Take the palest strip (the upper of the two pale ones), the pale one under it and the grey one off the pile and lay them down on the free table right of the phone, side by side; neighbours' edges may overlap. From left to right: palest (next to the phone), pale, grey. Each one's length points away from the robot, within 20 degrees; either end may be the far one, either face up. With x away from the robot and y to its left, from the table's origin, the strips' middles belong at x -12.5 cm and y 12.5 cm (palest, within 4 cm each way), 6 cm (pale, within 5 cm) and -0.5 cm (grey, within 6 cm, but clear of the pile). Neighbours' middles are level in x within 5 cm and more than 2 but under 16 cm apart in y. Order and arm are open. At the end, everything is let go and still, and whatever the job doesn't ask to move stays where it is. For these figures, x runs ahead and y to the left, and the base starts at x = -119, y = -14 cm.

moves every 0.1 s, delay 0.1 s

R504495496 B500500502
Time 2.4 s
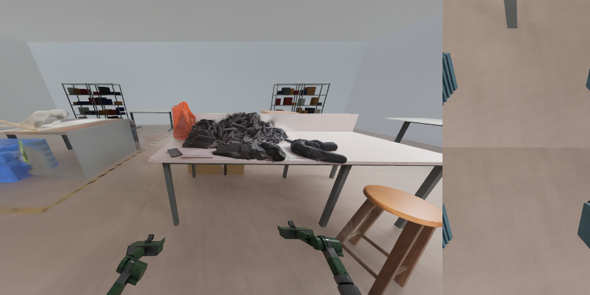C521 R604692390503569573600498498086e607656254 L398704378497567575600502502086e397658240 E500521

R508491491
R516482483499499500500
R522475476
R529467469498498500500
R533462464498498500500
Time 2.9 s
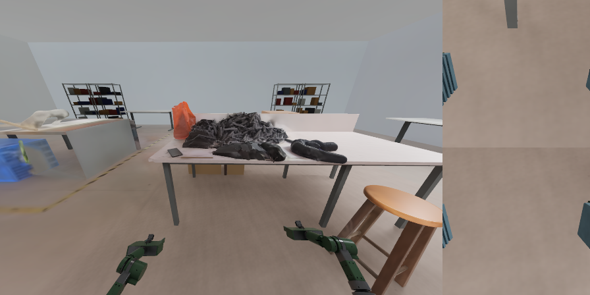C521 R609685384501569572600499499086e612656250 L398704378497567575600501503086e397658240 E500521

R537459464498498499500
R535460463498498499500
R536459463498498499500
R536460463
R536459464498498500500
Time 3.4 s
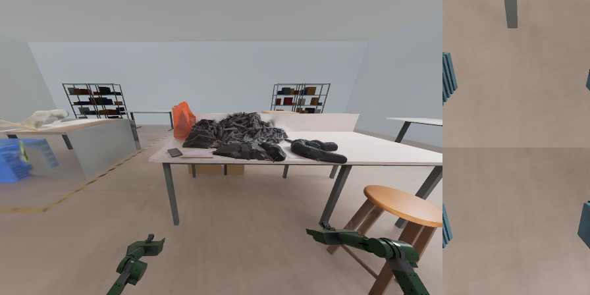C521 R629660362499572569600499503086e633650240 L398704378497567575600501503086e397658240 E500521

R535459464
R536457466499498499500
R536456467498498499500
R536453469498498500500
R536452471
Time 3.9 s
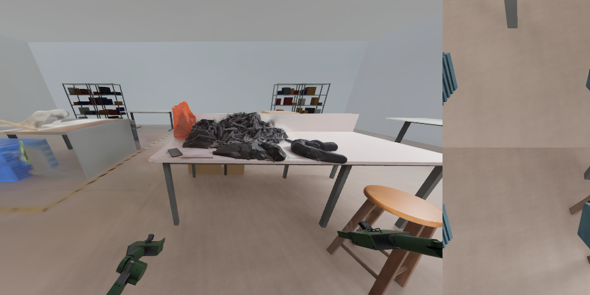C521 R647637344496575567600500507086e652638233 L398704378497567575600501503086e397658240 E500521

R536451473499498500500
R536450475498498500500
R536448478497502500500
R535447480496506500500
R535445482495511501500
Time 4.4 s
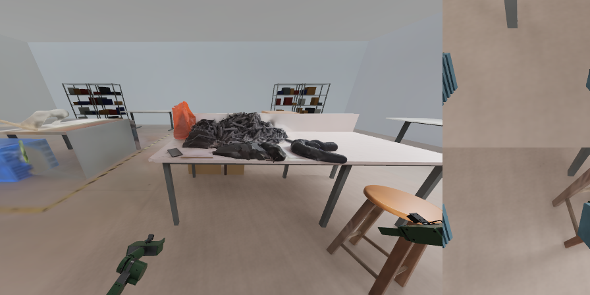C521 R663614331495577563600499508086e668622233 L398704378497567575600501503086e397658240 E500521

R535444484494514501500
R535443487494514501500
R534442488494514501500
R534440490494515501500e525410482
R534440492493515501500e517401476
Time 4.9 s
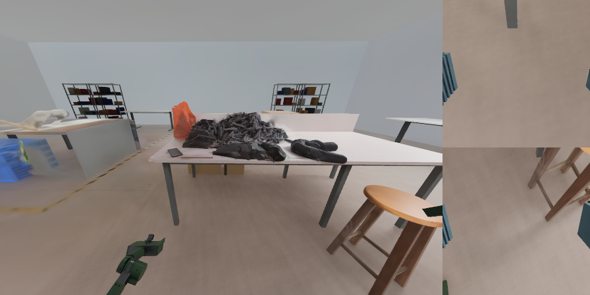C521 R683582322509585552598502480086e686585235 L398704378497567575600501503086e397658240 E500521

R532441495493514501500
R530443497493513501500
R526449498494512501500e491419494
R522456499495511501500e488430496
R518466498497508500500
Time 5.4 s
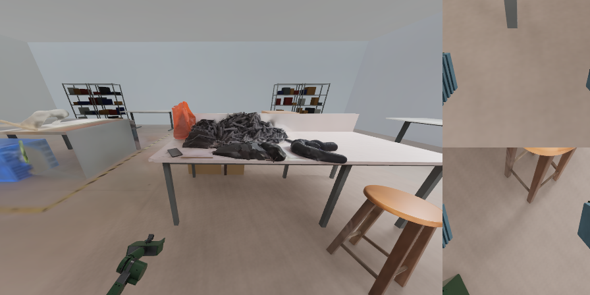C521 R698554320518591538590500456086e689542229 L398704378497567575600501503086e397658240 E500521

R511479500498504500500
R505491500
R502497500
hold
hold
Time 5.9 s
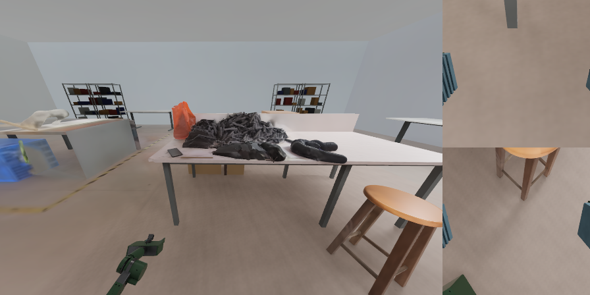C521 R702546320520592534587500450086e686530229 L398704378497567575600501503086e397658240 E500521

B504502505
B509504510
B513506514
B516508517
B518508518
B518508519
B518508519
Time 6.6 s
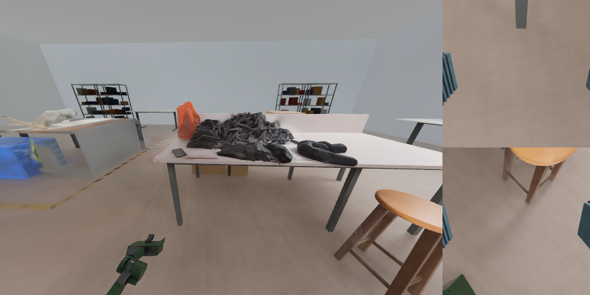C521 R702547323520592534587499451086e685531233 L397705381497567575600501503086e397659243 E500521

B518508519
B518509519
B518509518
B518509518
B518508518
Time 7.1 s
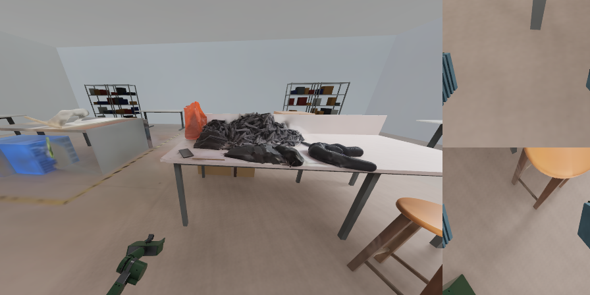C522 R702551322520592534587499450086e685535232 L397709380497567575600501502086e396664243 E500521

B517508518
B517508519
B517508519
B518508519
B518508519
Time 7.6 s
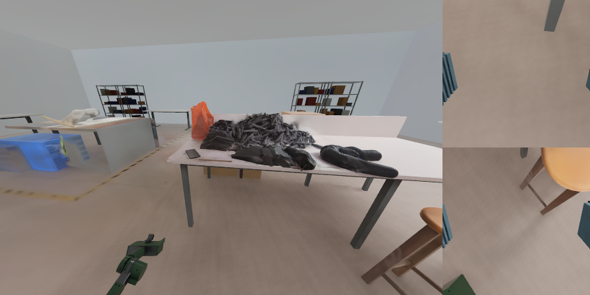C522 R707550326520592535587499451086e691534236 L402708381496567575600501504086e403662243 E500521

B518508519
B518508518
B518508518
B518509518
B518509518
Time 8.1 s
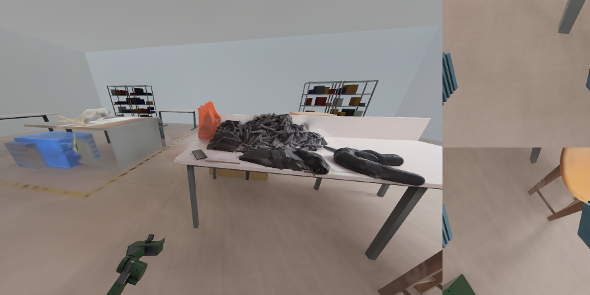C521 R702547322520592534587499451086e686531231 L398705380497567575600501503086e397659242 E500521

B518509519
B518508519
B518508519
B518508519
B517508519
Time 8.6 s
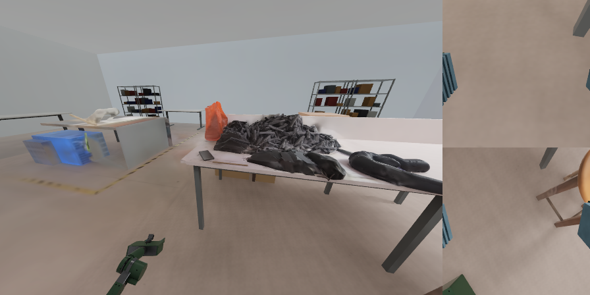C521 R705549324520592535587499451086e689532234 L400706380497567575600501503086e400661242 E500521

B517508518
B517508518
B518508518
B518508519
B518508519
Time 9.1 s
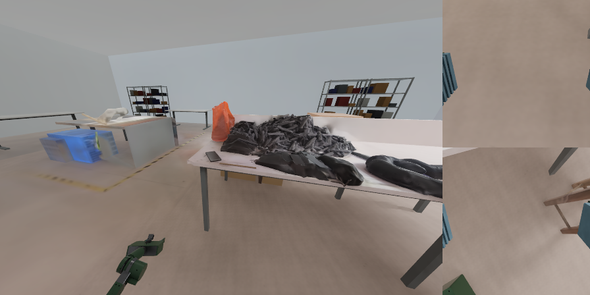C521 R704548324520592534587499450086e687532233 L399706382497567575600501502086e398660244 E500521

B518508519
B518508519
B518508518
B518508518
B518508518
